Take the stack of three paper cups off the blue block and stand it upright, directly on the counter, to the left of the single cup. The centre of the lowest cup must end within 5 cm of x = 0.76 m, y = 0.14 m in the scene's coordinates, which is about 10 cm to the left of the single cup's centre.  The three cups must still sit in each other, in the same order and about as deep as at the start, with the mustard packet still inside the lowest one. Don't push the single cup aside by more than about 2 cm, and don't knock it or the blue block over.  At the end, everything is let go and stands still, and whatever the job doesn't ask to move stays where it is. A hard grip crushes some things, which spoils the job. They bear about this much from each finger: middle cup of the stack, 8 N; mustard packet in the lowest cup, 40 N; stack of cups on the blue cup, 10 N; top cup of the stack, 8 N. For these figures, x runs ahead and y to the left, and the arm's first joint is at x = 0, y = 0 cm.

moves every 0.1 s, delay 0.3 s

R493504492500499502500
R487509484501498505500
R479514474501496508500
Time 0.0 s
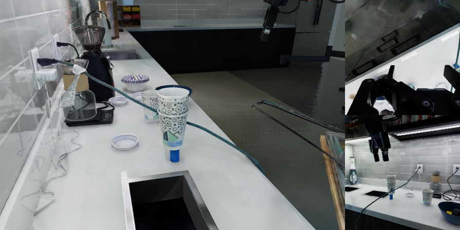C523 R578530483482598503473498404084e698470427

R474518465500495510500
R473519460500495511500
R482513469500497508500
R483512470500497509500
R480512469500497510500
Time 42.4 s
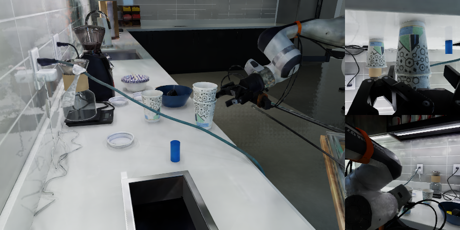C523 R544585486412537470533500406084e697514507

R499500506503512486500e467474501
R499499508502510488500e473467494
R501499512502508492500
R502499515502507495500
R502499516502506497500
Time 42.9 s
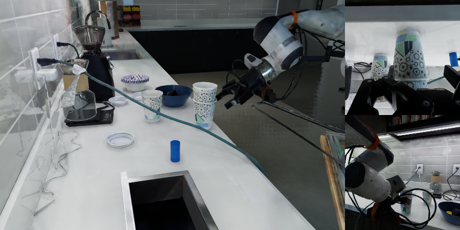C523 R544586482420557481522499403084e686511511

R502498515501505498500e498489495
R501498513501505498500e499491496
R500497512501504499500
R499497510
R499497507
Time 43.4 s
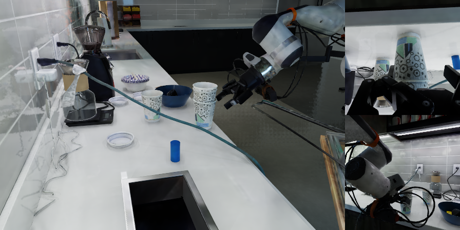C523 R545586483422561485519499402084e683506509

R499498504
R499499502
hold
hold
hold
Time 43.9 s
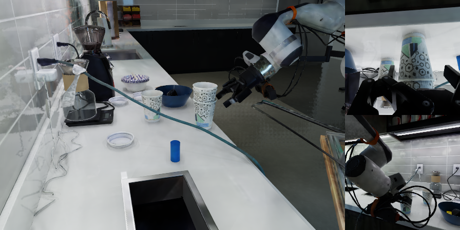C523 R545586485423562488516500401084e682504509

hold
R490506498499498501500
R482511497499496501500
R480513496499496501500e478502507
R476514493498496500500e473503509
R476513492498496500500
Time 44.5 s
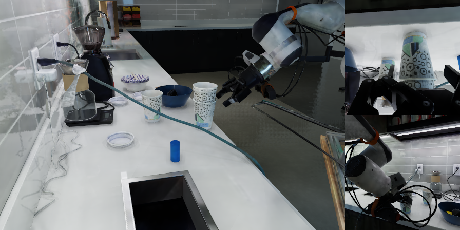C523 R544586486422562488516501401084e682504509

R478512492499497500500
R479510493499497500500
R484508494e481498502
R487507494e484497502
R488508494
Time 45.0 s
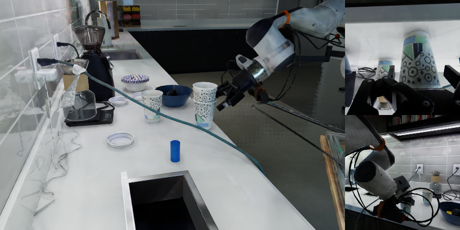C523 R538589485422561485520501402084e676505511

R489509493
R490509493
R490508494
R490508495
R492507496e486495499
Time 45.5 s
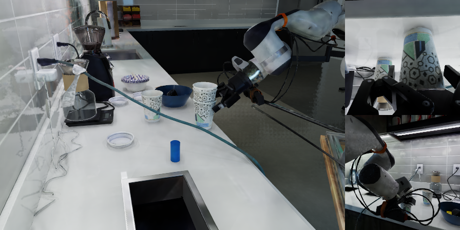C523 R534590484422560484520501402084e672506512

R494507496e488495499
R496507496
R498507495
R498507494
R498506494
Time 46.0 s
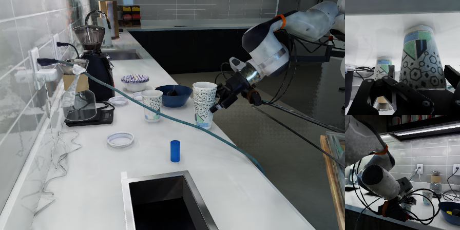C523 R532591484421560484520501402084e670506513

R498505494
R498503497
R499501499
hold
hold
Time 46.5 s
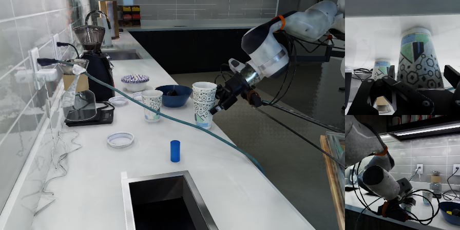C523 R532592483422561483521500402084e668505512

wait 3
R499500500
R498500500
R497500501
R497500500
R497500500
R498500499e497497499
R498500499e498497499
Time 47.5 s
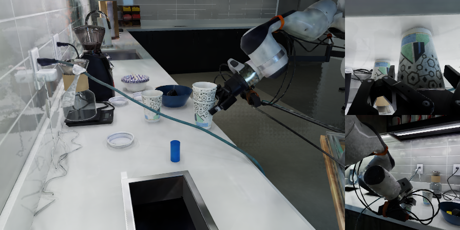C523 R531592483423561483521500402084e667504512

hold
hold
hold
hold
hold
